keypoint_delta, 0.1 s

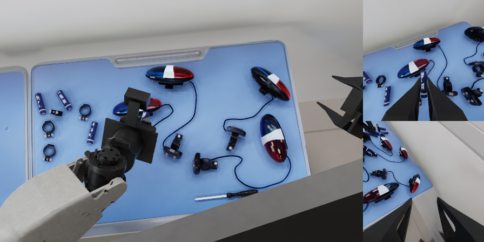R 293 830 324, -62 47 63, 47 -42 77, 55. L -80 884 280, 22 72 65, 95 -1 -30, 13. Camera 964, 0 95 30, 100 0 0

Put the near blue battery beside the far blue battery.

R500500500498502496502498503 L470509491482502505507501495
